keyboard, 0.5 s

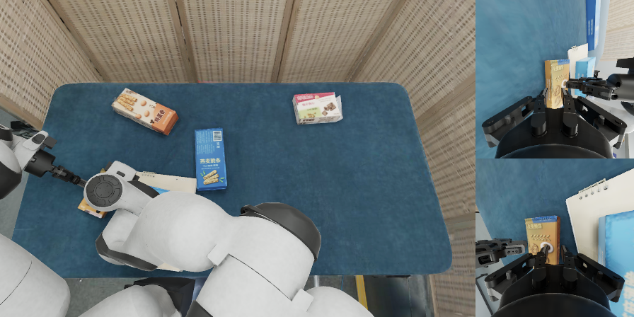R -392 841 183, -37 91 16, 84 40 -36, 30. L -486 832 223, 71 64 -31, 59 -77 -25, 30. Camera 873, 1 94 35, 100 -1 0

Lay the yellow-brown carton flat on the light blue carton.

R> a11 r1 w5 L> d11 r1 s5
